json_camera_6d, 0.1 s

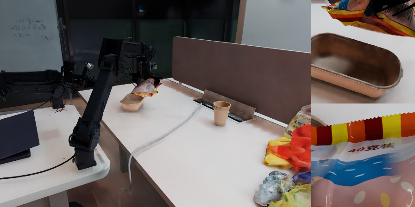R -45 -91 1234, 6 63 78, 97 13 -18, 76. L -298 -104 1253, 98 19 8, 5 15 -99, 92. Camera 475, 0 -94 -35
{"right": {"position": [-0.045, -0.091, 1.234], "rotation": [0.215, -0.769, 0.602, 0.974, 0.129, -0.184], "gripper": 0.076}, "left": {"position": [-0.298, -0.104, 1.253], "rotation": [0.200, -0.970, -0.135, 0.054, 0.148, -0.987], "gripper": 0.092}}

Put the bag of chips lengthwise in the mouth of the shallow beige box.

{"right": {"position": [-0.068, -0.099, 1.255], "rotation": [0.236, -0.773, 0.589, 0.969, 0.139, -0.206], "gripper": 0.073}, "left": {"position": [-0.298, -0.105, 1.253], "rotation": [0.200, -0.970, -0.135, 0.054, 0.148, -0.987], "gripper": 0.092}}
